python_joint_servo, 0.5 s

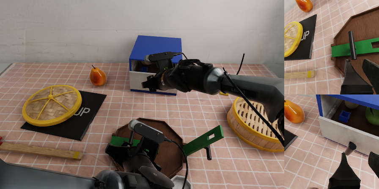R joints 33 121 -93 -33 24 41, 513 -30 118, 71 19 -68, 28 -96 2, 44. L joints -70 105 -54 62 59 -89, 265 62 73, 72 21 -66, -17 -86 -47, 27. Camera 15 33 510, 74 -1 -67, -1 -100 1
right.servo_j([0.574, 2.111, -1.627, -0.575, 0.413, 0.714])
right.gripper.move(0.044)
left.servo_j([-1.214, 1.837, -0.945, 1.083, 1.033, -1.552])
left.gripper.move(0.027)

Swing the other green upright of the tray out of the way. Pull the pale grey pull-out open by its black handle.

right.servo_j([0.566, 2.106, -1.626, -0.572, 0.376, 0.720])
right.gripper.move(0.045)
